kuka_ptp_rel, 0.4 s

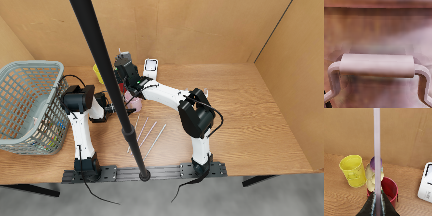R joints 48 107 87 -1 26 13, 433 108 281, 89 32 -33, 32 -95 -7, 4. L joints 1 133 45 62 70 25, 390 99 35, 32 -93 -14, -94 -33 2, 88. Camera -181 -49 852, 55 -3 -84, -4 -100 1

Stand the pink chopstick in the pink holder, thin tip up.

R: PTP_REL {A1 0.87, A2 0.18, A3 -12.41, A4 12.82, A5 0.95, A6 -0.20}
R: GRIP(0.0)
L: GRIP(82.4)
